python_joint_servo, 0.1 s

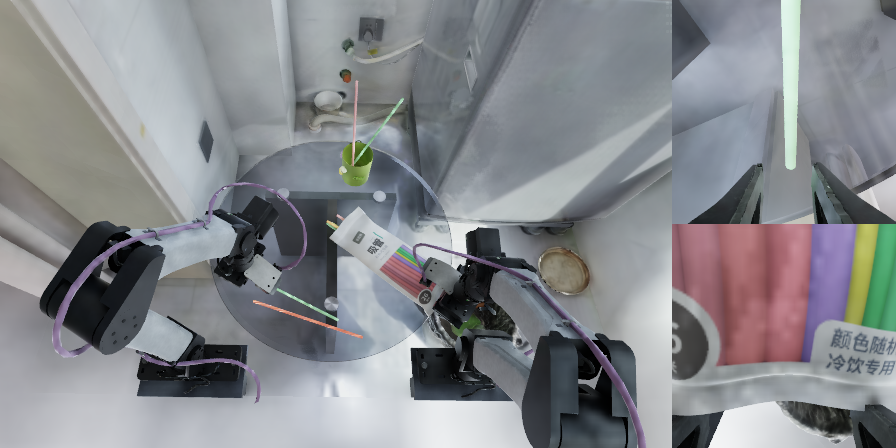R joints -3 63 20 -42 -7 -56, 142 -266 22, 9 11 -99, 81 -59 1, 70. L joints -28 88 38 -38 -12 88, 209 207 25, 11 17 -98, -90 44 -2, 25. Camera -97 2 859, 45 -1 -89, 1 -100 2
right.servo_j([-0.046, 1.102, 0.348, -0.727, -0.119, -0.983])
right.gripper.move(0.070)
left.servo_j([-0.494, 1.542, 0.661, -0.672, -0.209, 1.534])
left.gripper.move(0.025)

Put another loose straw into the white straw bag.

left.servo_j([-0.488, 1.579, 0.644, -0.613, -0.208, 1.540])
left.gripper.move(0.026)
